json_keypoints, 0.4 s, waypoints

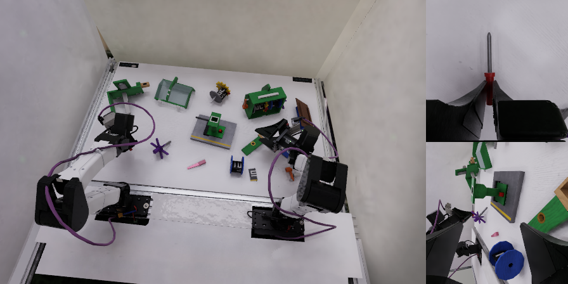R 323 -220 115, 66 71 -24, 6 -36 -93, 88. L 243 350 65, 49 44 -75, 69 -72 4, 11. Camera -161 -50 922, 47 3 -88, 10 -99 2
{"right": {"points": [243.6, -305.6, 143.7, 319.5, -200.4, 165.5, 325.8, -239.2, 65.4]}, "left": {"points": [183.8, 297.1, 155.3, 253.5, 338.5, 65.5, 232.1, 360.6, 64.4]}}

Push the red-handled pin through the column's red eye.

{"right": {"points": [218.7, -323.5, 136.6, 291.0, -215.7, 157.7, 297.0, -253.8, 57.2]}, "left": {"points": [164.9, 251.6, 195.9, 233.5, 289.5, 104.6, 222.4, 306.1, 105.3]}}
